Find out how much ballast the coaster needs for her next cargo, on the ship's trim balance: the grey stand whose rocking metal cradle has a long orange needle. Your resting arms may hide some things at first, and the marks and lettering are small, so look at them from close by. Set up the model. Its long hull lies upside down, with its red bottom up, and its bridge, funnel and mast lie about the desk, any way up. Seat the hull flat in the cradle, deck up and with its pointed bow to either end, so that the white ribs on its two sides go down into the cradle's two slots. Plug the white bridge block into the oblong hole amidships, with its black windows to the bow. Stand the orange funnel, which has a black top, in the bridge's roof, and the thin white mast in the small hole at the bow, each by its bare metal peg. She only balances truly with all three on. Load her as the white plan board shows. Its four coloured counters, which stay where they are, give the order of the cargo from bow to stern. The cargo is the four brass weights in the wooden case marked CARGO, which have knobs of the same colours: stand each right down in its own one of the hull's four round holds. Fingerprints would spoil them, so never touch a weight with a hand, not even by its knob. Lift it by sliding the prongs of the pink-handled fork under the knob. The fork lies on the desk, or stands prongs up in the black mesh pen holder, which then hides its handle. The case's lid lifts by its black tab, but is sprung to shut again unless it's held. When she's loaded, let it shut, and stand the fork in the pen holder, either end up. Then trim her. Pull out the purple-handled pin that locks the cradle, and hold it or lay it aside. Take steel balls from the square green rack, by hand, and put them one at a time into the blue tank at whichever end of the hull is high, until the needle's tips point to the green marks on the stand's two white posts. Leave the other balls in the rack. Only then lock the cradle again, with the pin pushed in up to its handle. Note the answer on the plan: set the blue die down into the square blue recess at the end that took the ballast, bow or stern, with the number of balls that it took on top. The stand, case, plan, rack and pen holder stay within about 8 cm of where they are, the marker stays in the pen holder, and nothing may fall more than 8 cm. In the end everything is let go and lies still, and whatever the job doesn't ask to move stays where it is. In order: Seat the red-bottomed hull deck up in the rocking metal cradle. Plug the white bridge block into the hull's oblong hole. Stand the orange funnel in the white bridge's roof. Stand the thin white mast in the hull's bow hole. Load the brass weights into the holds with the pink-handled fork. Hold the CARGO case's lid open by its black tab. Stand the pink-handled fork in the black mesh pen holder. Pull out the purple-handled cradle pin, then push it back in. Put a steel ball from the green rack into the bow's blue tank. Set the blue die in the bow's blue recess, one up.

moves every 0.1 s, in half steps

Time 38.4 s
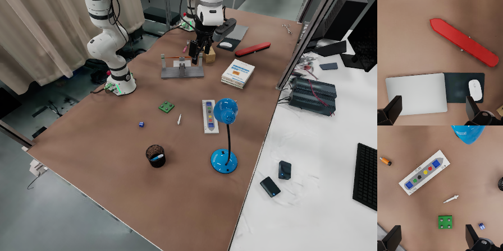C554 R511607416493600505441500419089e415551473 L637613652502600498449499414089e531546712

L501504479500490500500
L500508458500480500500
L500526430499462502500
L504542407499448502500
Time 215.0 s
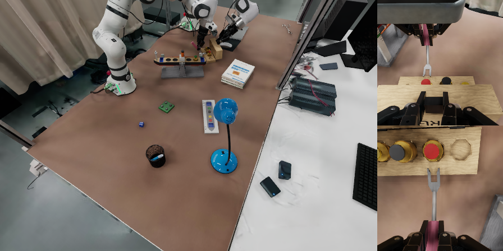C554 R518689582477597497521502402018e437576530 L558683596423563486482499598027e571574699

R506492501
R504498500
hold
hold
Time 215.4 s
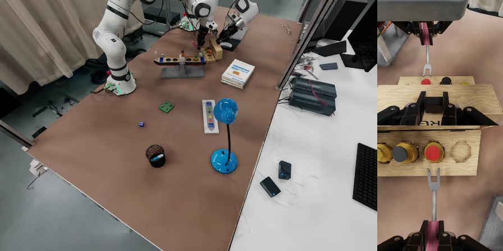C554 R519688582477597496522501402018e437576530 L558683596423563486482499598027e571574699

hold
hold
hold
hold
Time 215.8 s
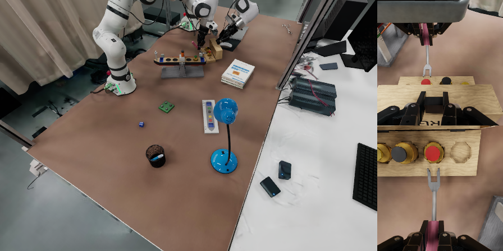C554 R519688582477597496522501402018e437577530 L558683596423563486482499598027e571574699

hold
hold
R508500502498502503490
R516500505496502507490
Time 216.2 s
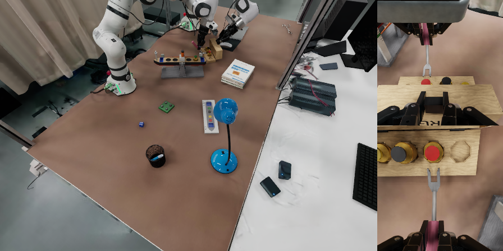C554 R519688582476597495521501402018e438577530 L558683596423563486482499598027e571574699

R525500505498502508490
R532504510499500506490
R535506512
R536506514
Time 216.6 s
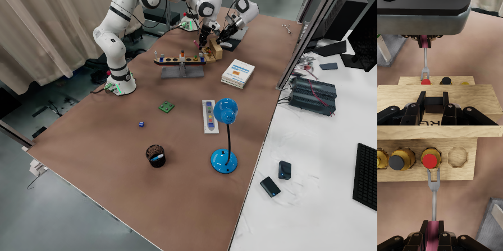C554 R522688581473596494521500402018e442582531 L558683596423563486482499598027e571574699

R536504514
R535502516
R531502514
R531502514
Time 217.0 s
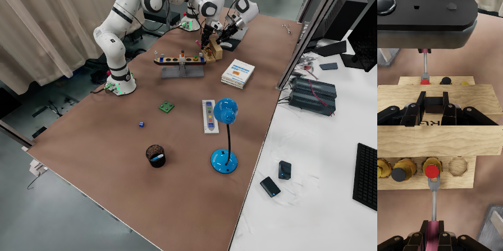C554 R526688583472596494521500402018e445587532 L558683596423563486482499598027e571574699

R523502512
R515502509
R509502508
R506500506
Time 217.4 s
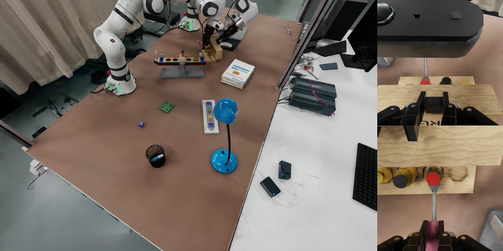C554 R528688583472596494521500402018e446590532 L558683596423563486482499598027e571574699

R504500505
R502500504
R502500504
R501500505
R501500505
R501500505
R501500503
R501500503
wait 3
R501490503
R501480503502502497490
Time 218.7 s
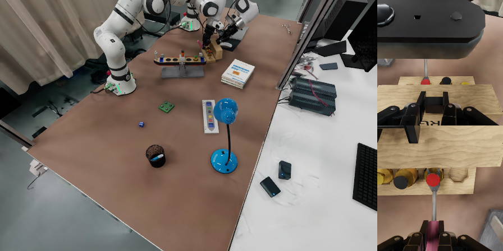C554 R529688583473596494521500402018e446590532 L558683596423563486482499598027e571574699

R501468503
R498458503504502493490
R494444499503500495490
R487434495
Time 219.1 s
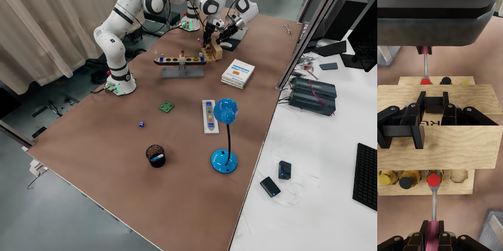C554 R530684584474597495521501402018e445588531 L558683596423563486482499598027e571574699

R471418478499492497490
R455408462499486497490
R435392438498472499490
R417380420498458499490
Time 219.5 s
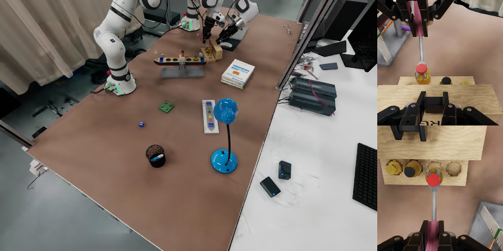C554 R528673581476597494527501404018e441580529 L558683596423563486482499598027e571574699

R400376406500446500490
R389378397500438500490
R381392392500430500490
R376406391502426501490
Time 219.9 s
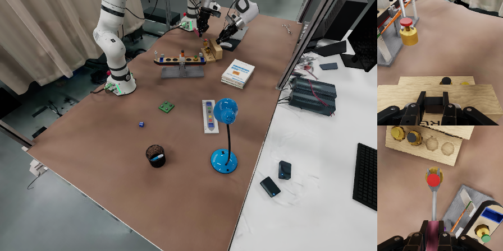C554 R519657570478597488549500413018e431566522 L558683596423563486482499598027e571574699

R375424393502424501490
R379438395502422501490
R383452400503422499490
R387462405505420499490
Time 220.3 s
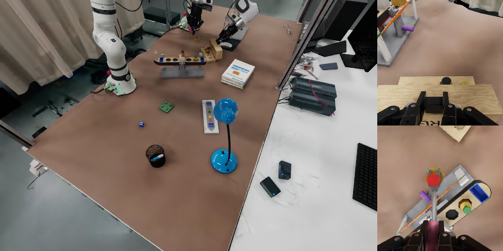C554 R504645554482596478579500438018e415552510 L558683596423563486482499598027e571574699

R392472408507420497490
R394480409507420497490
R394490409507418497490
R393498410508418495490
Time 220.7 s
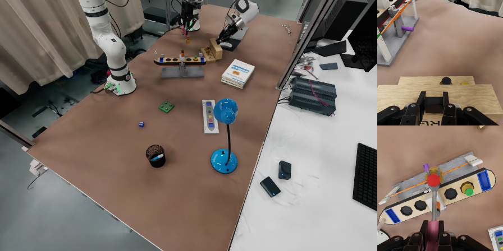C554 R492640541489596473595502470018e400546498 L558683596423563486482499598027e571574699

R391512409508418495490
R389522406509418496490e343498374
R389536408509424496490e345510377
R393546410509430496490
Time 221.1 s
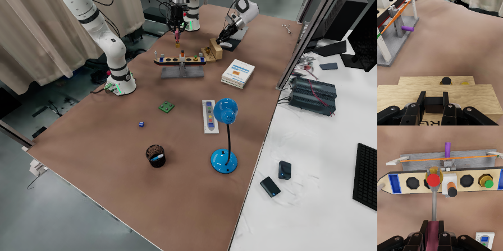C554 R479642528497596472600504504018e384544484 L558683596423563486482499598027e571574699

R407554421509442493490
R421560434509452493490
R442562456509464493490
R462562475508474495490
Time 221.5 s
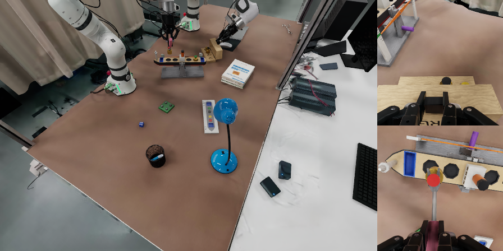C554 R468648518503596472597503523018e371547474 L558683596423563486482499598027e571574699

R478556489508482495490
R488550497507486497490
R495536501507488497490
R497526501507490497490
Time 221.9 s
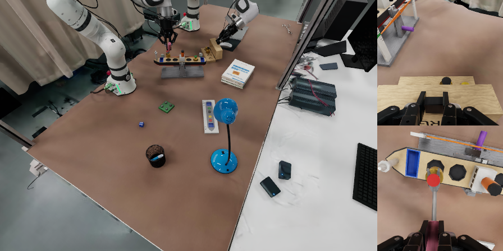C554 R466653517504596473597503525018e369548472 L558683596423563486482499598027e571574699

R499520502507490497490
R499516502507490497490
R499516502507490497490
R499516502507490497490
R499516502507490497490
R497516501507490497490
R497516501505490499490
R497516501505490499490
R497516501505490499490
R497516501505490499490
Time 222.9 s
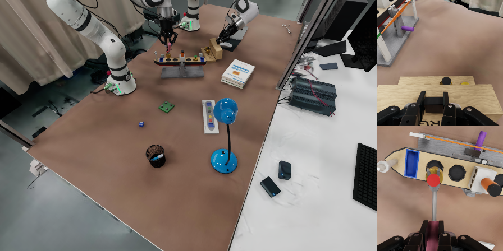C554 R467653517505596473597502526018e369548472 L558683596423563486482499598027e571574699

R497516501505490499490
R497512501505492499490
R497506501504494498490
hold
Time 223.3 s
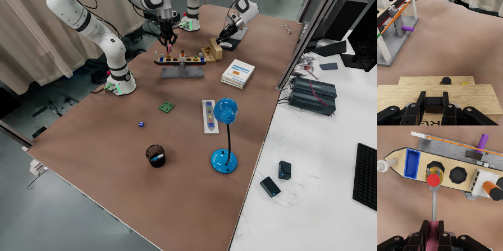C554 R467655517505597475596502529018e369548472 L558683596423563486482499598027e571574699

hold
hold
hold
hold
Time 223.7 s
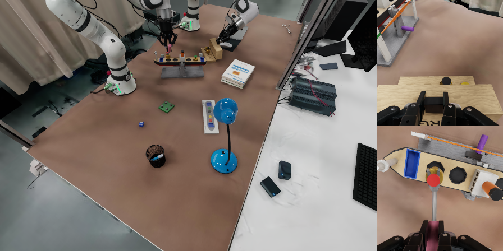C554 R467655517506597476596501530018e368548471 L558683596423563486482499598027e571574699

hold
hold
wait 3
R499508502
R498516503
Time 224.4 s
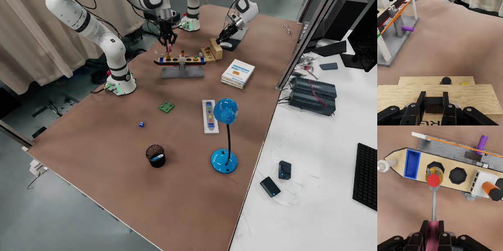C554 R466655517507597476595501530018e368548471 L557683596423563486482499598027e571574699

R498522503497500501490
R500524504
R501524503
R502526504
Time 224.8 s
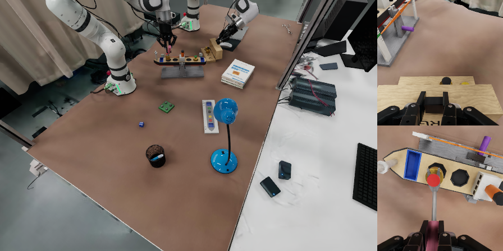C554 R466658517507597476595501531018e368548471 L557683596423563486482499598027e571574699

R502526504496504500490
R503528502494504499490
R503528502494506499490
R502528501494506499490
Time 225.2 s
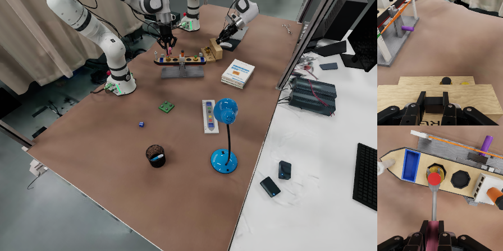C554 R466661517508597475595501532018e370547472 L557683596423563486482499598027e571574699

R499522502494506499490
R499516502494506499490
R499510502496506500490
R501508503496506500490
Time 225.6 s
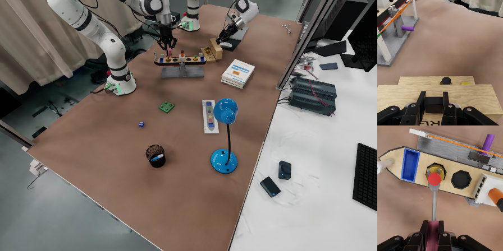C554 R466662517508596474595501532018e371547473 L557683596423563486482499598027e571574699

R501508503496506500490
R501508503496506500490
R501508503496506500490
R501508503496506500490
R501506503496506500490
R502504501
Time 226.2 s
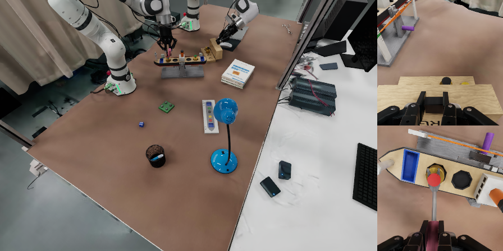C554 R465663517507596473595501530018e371547474 L557683596423563486482499598027e571574699

hold
R504498500
R504498500
R504496500
R504496500
R503498499
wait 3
R506498490
R510498480
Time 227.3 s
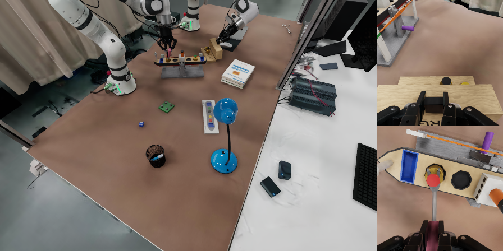C554 R466664517507596472596501529018e372546475 L557683596423563486482499598027e571574699

R510498471
R512498465
R511498462
R512498461
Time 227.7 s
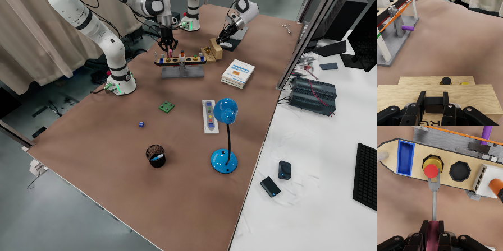C554 R468663513508595471596501528018e372547475 L557683596423563486482499598027e571574699

R510498459
R509498457503494502490
R511498455504494500490
R510498452506494501490
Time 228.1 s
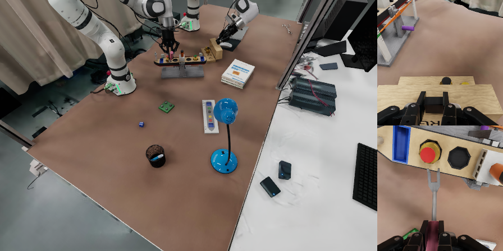C554 R470663508507595470596501527018e371547474 L557683596423563486482499598027e571574699

R511482462506498501490
R509468473506500501490
R519432492504510500490
R527402505503520502490
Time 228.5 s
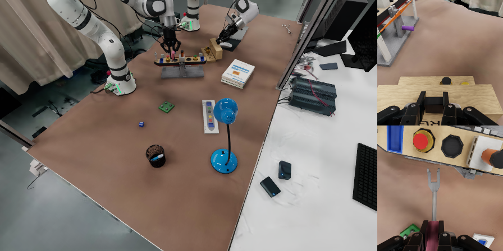C554 R473659505508595471597499524018e370547474 L557683596423563486482499598027e571574699

R539378537502540504490
R546368572504560505490
R552388612503574507490
R556414640502584508490
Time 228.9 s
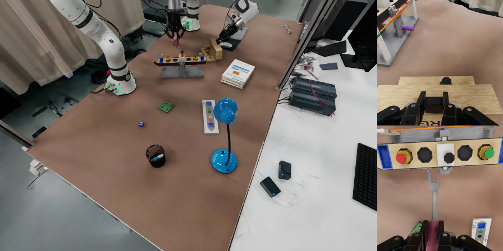C554 R480640513503596472600496496018e375546479 L557683596423563486482499598027e571574699

R558450660502588513490
R560476669502588513490
R561502671501588514490
R560516673500586512490
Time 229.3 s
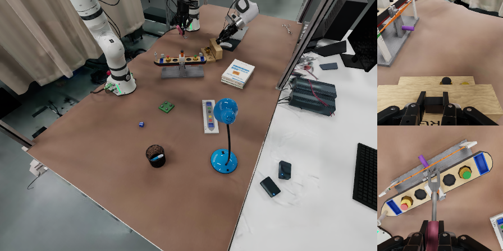C554 R489637537491597476588497453018e395545494 L557683596423563486482499598027e571574699

R561534671500584512490
R559544670501582510490
R559562663501576510490
R558572656501572510490
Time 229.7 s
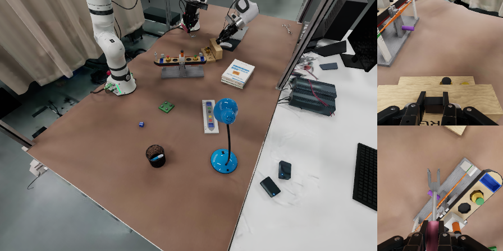C554 R498646561481597483563498422018e414551509 L557683596423563486482499598027e571574699

R558588644501564510490
R560600638502560508490
R562608623503550507490
R562612611504542505490e595600564
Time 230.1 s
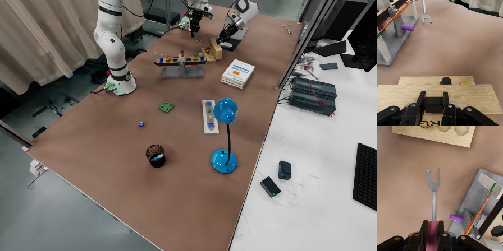C554 R506663579475596488538499407018e428563521 L557683596423563486482499598027e571574699

R557604592503534502490e581596551
R552594580505528503490
R546574563505522503490
R539560551508516502490
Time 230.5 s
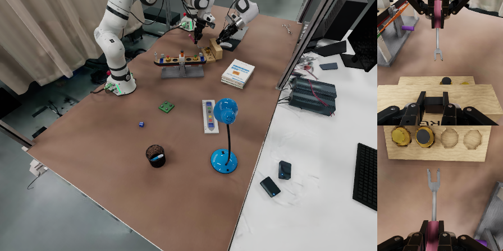C554 R513680588474596491525497403018e438576528 L557683596423563486482499598027e571574699

R531540542508512502490
R523524535508508502490
R516510528508506502490
R512502526508504502490
